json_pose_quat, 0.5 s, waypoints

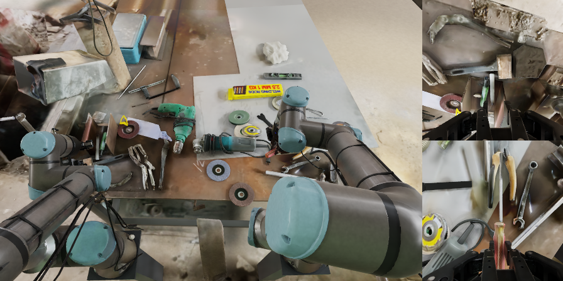R 358 -276 108, 0 0 -100, -86 -51 0, 20. L 375 488 136, 51 10 -86, -19 98 0, 30. Camera -160 -17 969, 55 0 -83, -2 -100 -1
{"right": {"position": [0.358, -0.276, 0.108], "rotation": [0.001, -0.870, 0.493, 0.000], "gripper": 0.020}, "left": {"position": [0.375, 0.488, 0.136], "rotation": [0.266, -0.092, 0.959, 0.027], "gripper": 0.030}}

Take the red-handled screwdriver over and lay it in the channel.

{"right": {"position": [0.382, -0.229, 0.120], "rotation": [0.001, -0.990, 0.139, 0.000], "gripper": 0.000}, "left": {"rotation": [0.269, -0.093, 0.958, 0.027]}}
